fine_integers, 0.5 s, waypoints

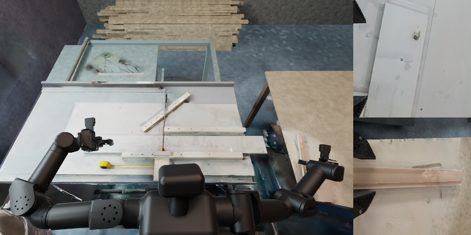R 349 -809 22, 49 -11 -86, -21 -98 0, 54. L 389 446 165, 34 7 -94, 20 -98 0, 108. Camera -108 4 1191, 56 0 -83, 1 -100 0
34867,-80896,2231,29640,-3068,7977,5418,38855,44597,16506,-30431,-3114,-5405,10800

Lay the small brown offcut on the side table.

35217,-79839,8448,30086,-510,7533,5642,38883,44605,16492,-30422,-3112,-5415,10800
